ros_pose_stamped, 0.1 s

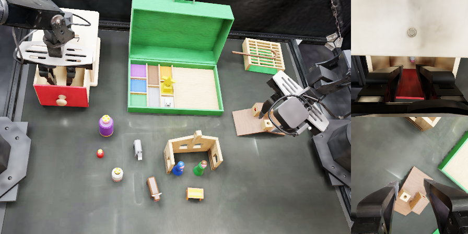R 31 -173 137, -3 26 -96, 77 62 14, 37. L 175 307 67, 4 3 -100, -2 -100 -3, 21. Camera -260 191 700, 46 -21 -86, -10 -98 19
right_pose: {position: {x: 0.0314, y: -0.1727, z: 0.1370}, orientation: {x: -0.421, y: -0.897, z: -0.112, w: 0.072}}
right_gripper: {position: 0.0374}
left_pose: {position: {x: 0.1753, y: 0.3072, z: 0.0674}, orientation: {x: -1.000, y: 0.009, z: -0.021, w: 0.014}}
left_gripper: {position: 0.0209}

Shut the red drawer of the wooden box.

right_pose: {position: {x: 0.0186, y: -0.1578, z: 0.1357}, orientation: {x: -0.331, y: -0.936, z: -0.109, w: 0.060}}
right_gripper: {position: 0.0365}
left_pose: {position: {x: 0.1742, y: 0.3029, z: 0.0953}, orientation: {x: -0.999, y: 0.013, z: -0.034, w: 0.023}}
left_gripper: {position: 0.0204}
